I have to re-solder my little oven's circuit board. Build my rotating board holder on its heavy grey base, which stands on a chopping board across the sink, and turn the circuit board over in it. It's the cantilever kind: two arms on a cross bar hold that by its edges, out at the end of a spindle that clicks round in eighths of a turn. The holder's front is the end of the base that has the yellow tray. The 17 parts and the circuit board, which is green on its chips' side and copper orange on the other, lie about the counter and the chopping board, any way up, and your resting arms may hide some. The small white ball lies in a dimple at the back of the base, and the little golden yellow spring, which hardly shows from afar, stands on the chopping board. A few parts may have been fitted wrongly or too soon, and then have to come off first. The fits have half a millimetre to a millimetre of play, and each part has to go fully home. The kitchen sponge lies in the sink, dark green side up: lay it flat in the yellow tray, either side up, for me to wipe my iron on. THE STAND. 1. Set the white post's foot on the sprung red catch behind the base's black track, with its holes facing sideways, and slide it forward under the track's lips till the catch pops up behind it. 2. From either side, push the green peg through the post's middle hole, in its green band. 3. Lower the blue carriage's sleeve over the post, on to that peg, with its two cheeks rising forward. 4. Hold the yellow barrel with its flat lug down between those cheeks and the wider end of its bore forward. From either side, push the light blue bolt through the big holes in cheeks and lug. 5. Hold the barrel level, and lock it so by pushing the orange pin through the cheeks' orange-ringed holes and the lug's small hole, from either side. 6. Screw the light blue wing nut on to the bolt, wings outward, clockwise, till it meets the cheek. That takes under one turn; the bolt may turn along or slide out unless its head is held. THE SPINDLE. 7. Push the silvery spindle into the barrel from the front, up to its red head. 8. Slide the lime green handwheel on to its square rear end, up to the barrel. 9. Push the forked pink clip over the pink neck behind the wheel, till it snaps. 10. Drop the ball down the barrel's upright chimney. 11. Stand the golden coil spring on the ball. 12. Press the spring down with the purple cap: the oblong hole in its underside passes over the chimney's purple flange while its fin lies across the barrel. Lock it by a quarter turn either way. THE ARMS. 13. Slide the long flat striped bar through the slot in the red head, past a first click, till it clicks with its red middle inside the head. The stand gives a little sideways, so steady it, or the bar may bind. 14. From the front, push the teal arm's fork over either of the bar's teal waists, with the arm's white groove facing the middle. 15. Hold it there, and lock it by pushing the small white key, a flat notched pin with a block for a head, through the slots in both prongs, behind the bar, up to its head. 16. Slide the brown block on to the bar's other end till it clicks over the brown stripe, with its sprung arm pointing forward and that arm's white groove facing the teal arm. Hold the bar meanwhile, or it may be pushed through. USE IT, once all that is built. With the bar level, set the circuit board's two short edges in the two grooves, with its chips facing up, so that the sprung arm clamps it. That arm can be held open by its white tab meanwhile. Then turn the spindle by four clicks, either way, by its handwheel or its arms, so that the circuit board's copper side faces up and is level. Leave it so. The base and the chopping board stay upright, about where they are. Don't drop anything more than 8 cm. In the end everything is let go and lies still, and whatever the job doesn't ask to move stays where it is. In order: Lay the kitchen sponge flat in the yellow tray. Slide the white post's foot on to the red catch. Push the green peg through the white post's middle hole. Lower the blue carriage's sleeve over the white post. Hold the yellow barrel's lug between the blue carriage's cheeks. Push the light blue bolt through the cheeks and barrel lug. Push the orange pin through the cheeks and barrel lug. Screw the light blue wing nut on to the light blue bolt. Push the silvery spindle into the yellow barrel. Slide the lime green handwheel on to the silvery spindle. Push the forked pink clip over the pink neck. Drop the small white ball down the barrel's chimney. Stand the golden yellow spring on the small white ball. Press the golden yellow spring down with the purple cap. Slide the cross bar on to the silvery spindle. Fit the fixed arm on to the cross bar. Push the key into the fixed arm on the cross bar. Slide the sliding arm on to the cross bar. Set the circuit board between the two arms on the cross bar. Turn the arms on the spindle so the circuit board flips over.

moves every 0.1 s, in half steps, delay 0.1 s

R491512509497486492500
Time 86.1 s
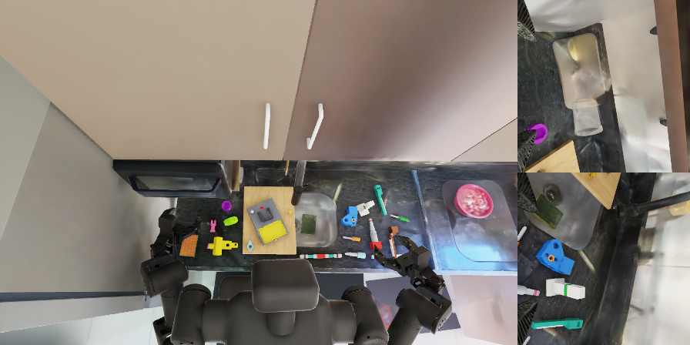C567 R630788302471559576593499536095e596765190 L436786331520557580597501475095e443777211

R480522518496470484500
R469534527494456479500
R465542532491452475500e588464513
R459544534491448473500e591462523
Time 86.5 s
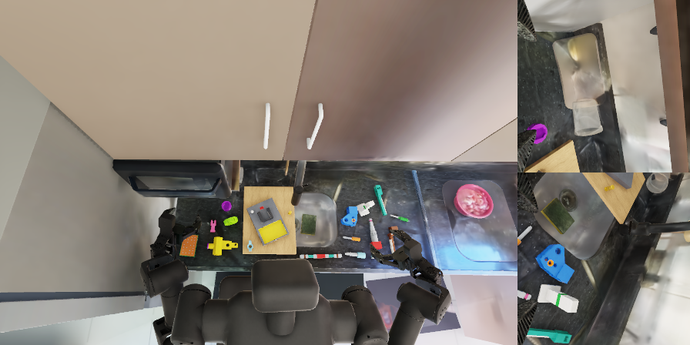C567 R625793307462565565580488559095e607761193 L436786331520557580597501475095e443777211

R457546530491446473500
R453546531493446475500
R451544535495448474500
R445546536497448472500
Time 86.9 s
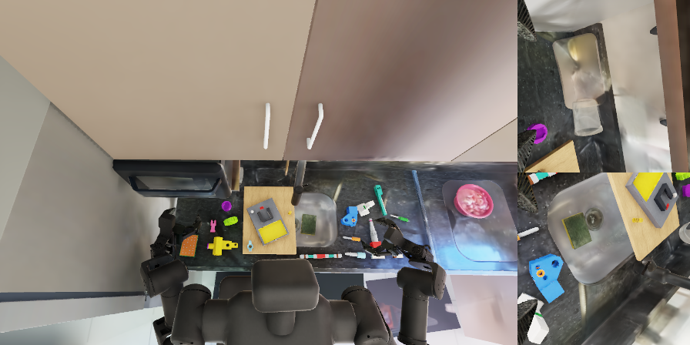C567 R616803313454576546549479584095e622756201 L436786331520557580597501475095e443777211

R441548536499446472500
R435552535501446474500
R435554533503448474500
R433558529505448471500
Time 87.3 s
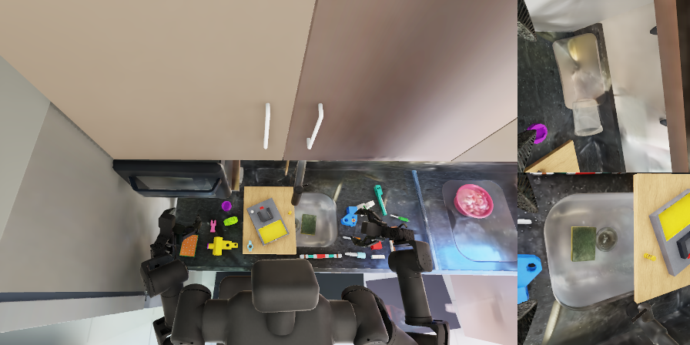C567 R603813320456585530511472595095e632752215 L436786331520557580597501475095e443777211

R432562527505448471500
R436566523505448471500
R442566522507450471500
R448566521509450471500
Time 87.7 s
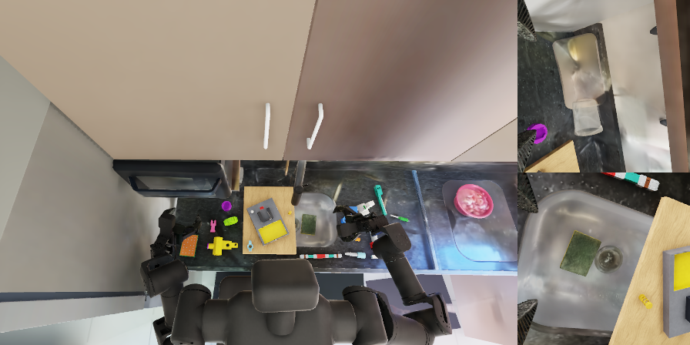C567 R591828323466592518470471591095e634752230 L436786331520557580597501475095e443777211

R452566521507448473500
R458564518505448473500
R462564520507450473500
R466564520506450475500
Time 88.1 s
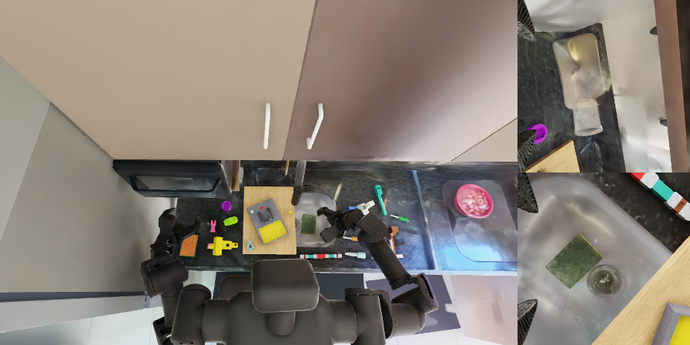C567 R583842326480597512434477571095e630757243 L436786331520557580597501475095e443777211

R468564517504450476500
R474558521506452475500
R474556519504454478500
R480550516502458480500
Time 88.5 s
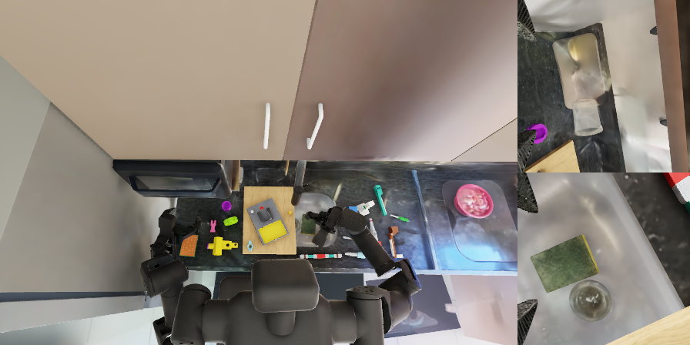C567 R579854327492599510412488547095e623761253 L436786331520557580597501475095e443777211

R483542516502462482500
R487534513503470486500
R487530511503474488500
R491524507501480490500
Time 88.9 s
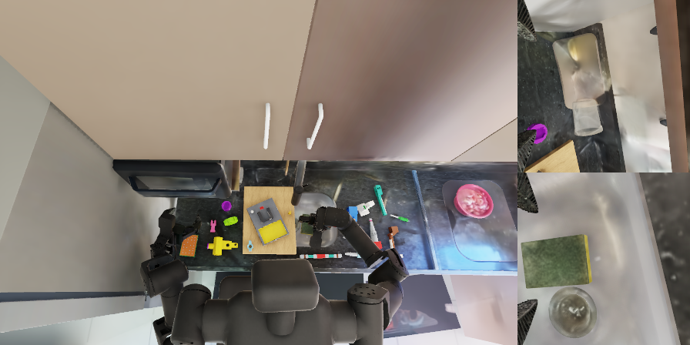C567 R576863330503599511402500521095e616762262 L436786331520557580597501475095e443777211

R492516505501486494500
R496506504502492498500
hold
hold
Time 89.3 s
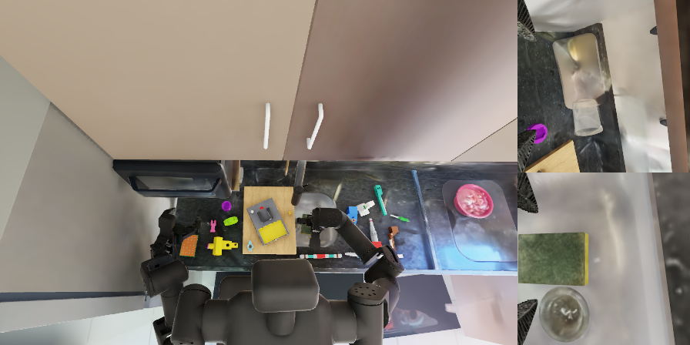C567 R575865330504599512401503515095e614763265 L436786331520557580597501475095e443777211

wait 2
R501522506496500500500
R497544510492502501500
R495546513494502501500
R493538513
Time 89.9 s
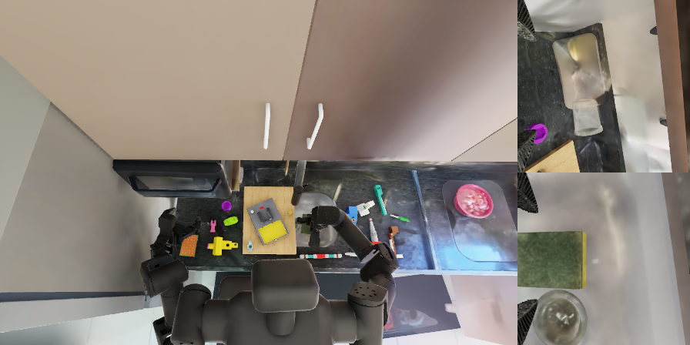C567 R575872332504600509401503515095e610763268 L436786331520557580597501475095e443777211

R499530506
R498526502
R498514502
R498504502
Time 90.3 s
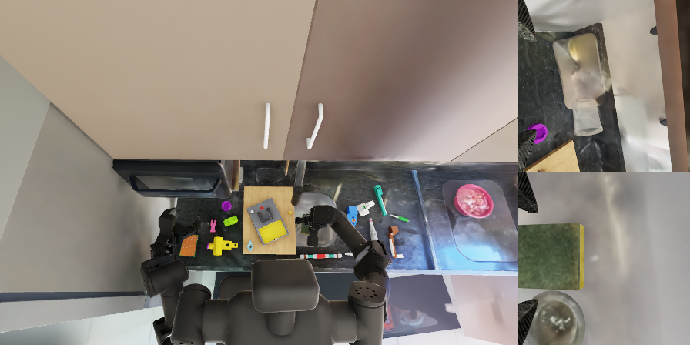C567 R575877332504600508401503515095e606764271 L436786331520557580597501475095e443777211

R498500504498500500460
R500500502498500500460
R498498502500500500460
R498500500500500500460
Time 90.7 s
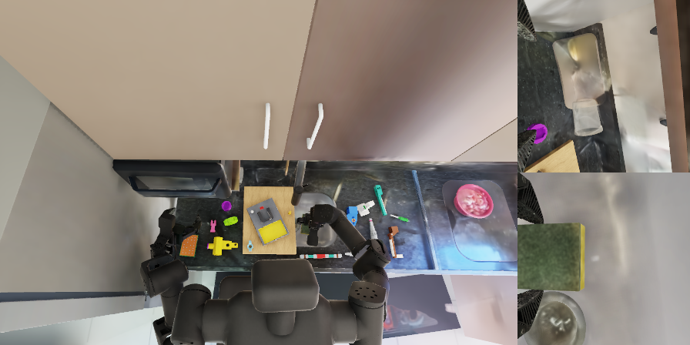C567 R575877333504600508401503515062e605764272 L436786331520557580597501475095e443777211

R498502498500500500460
R498502498500500500460
R500502498500500500460
R500504496500500500460
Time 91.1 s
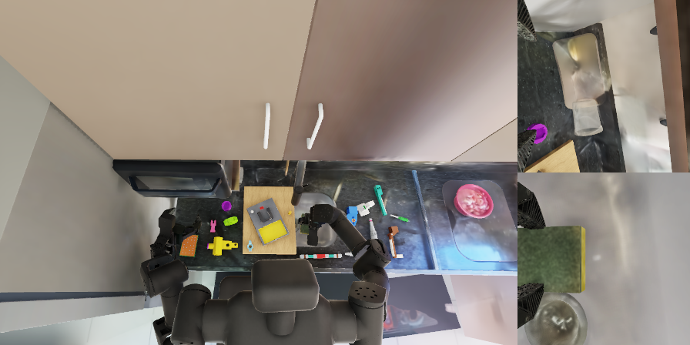C567 R575877333504600508401503515059e605764271 L436786331520557580597501475095e443777211

R500504496
R500504496
R500504496
R500504496
R500502496
R500502496
R500504496
R500504496
R500480496
R500458498
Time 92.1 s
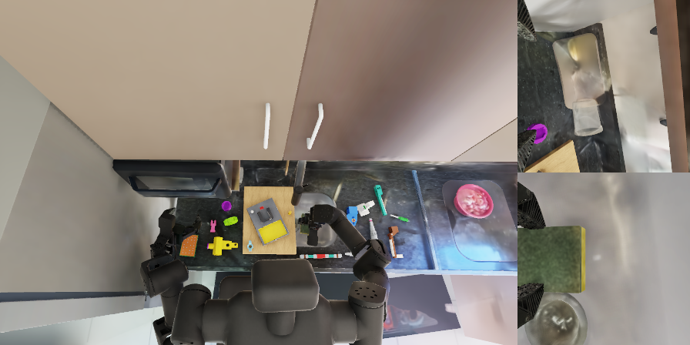C567 R575876332505600508401503515059e607763271 L436786331520557580597501475095e443777211

R504434502498500502490
R508420503
R525398508491496509490
R539380506482492518490
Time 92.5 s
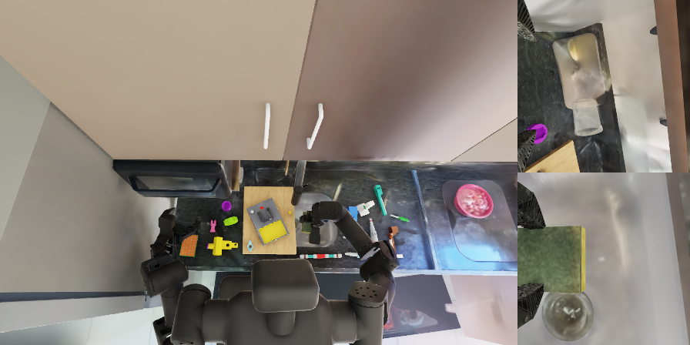C567 R575861330500600503401500512059e613760270 L436786331520557580597501475095e443777211

R554364519482494518490
R550362519483496516490
R539364508484498518490
R534362503486500518490
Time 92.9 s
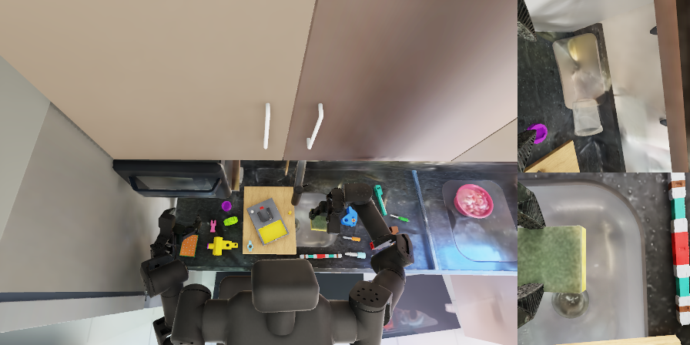C567 R582834330486598487401487509059e620749275 L436786331520557580597501475095e443777211

R529366491486502518490
R522368482488504517490
R509372469489512515490e570422473
R496374460489518513490e574420456
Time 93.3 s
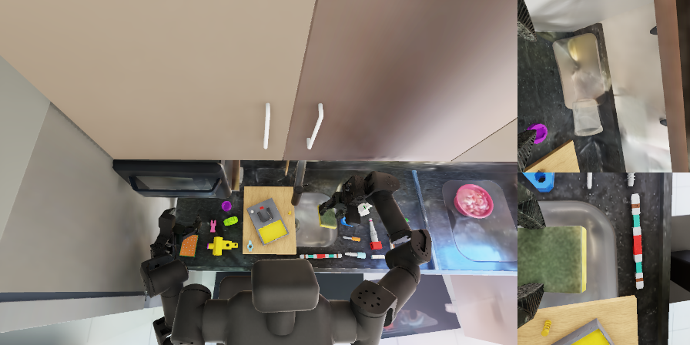C567 R583807326471593478405474516059e630737273 L436786331520557580597501475095e443777211

R478382446491524511490
R462392438495530511490
R434420424497538508490
R418444420498546502490
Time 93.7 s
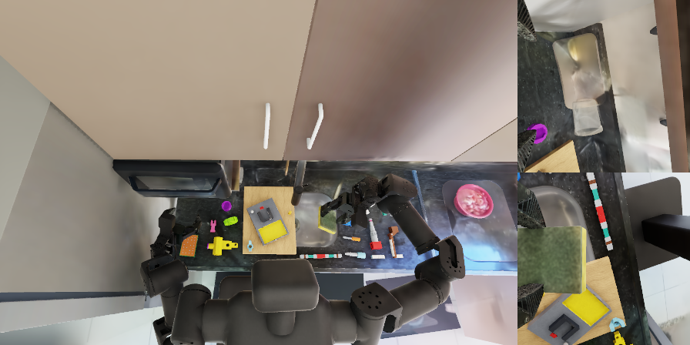C567 R574785315458589482414467539060e643724261 L436786331520557580597501475095e443777211

R406484425497546494490
R443504453499526492490
R435516458497524492490
R450512479499524494490
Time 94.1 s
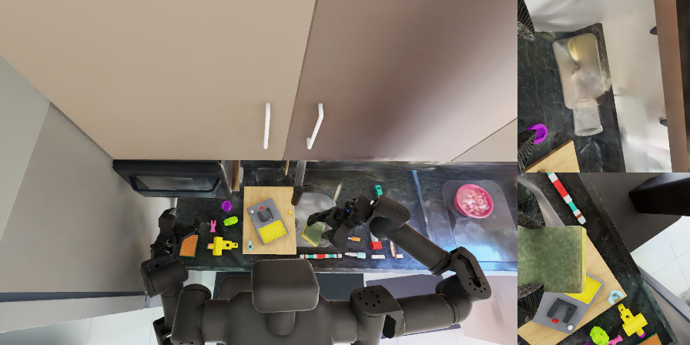C567 R561784306458590492425471560059e647717252 L436786331520557580597501475095e443777211

R429530473499520490490
R451530491499520490490
R413542475495522490490
R414572501496534476490e401642598
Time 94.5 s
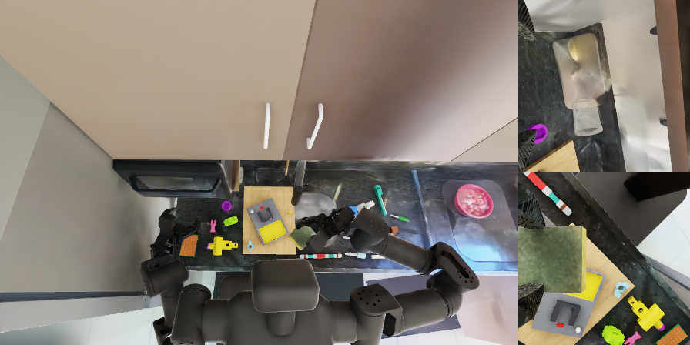C567 R551792305467594500438478575059e640728261 L436786331520557580597501475095e443777211

R385592497491534475490e352654627
R382602504487528475490
R402606522487522469490
R428600539491518469490
